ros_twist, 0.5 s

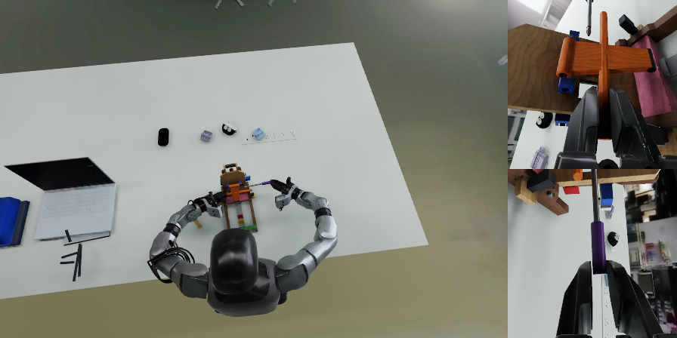R 358 -138 91, 59 75 -31, 44 3 90, 12. L 328 63 75, 48 -83 -30, -60 -6 -80, 9. Camera 24 -35 1083, 38 -3 -93, -7 -100 0

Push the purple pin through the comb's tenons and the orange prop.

right_twist: {linear: {x: 0.015, y: -0.001, z: -0.009}, angular: {x: 0.01, y: 0.01, z: 0.06}}
right_gripper: {position: 0.000}
left_twist: {linear: {x: 0.000, y: 0.000, z: 0.000}, angular: {x: 0.00, y: 0.00, z: 0.00}}
left_gripper: {position: 0.000}
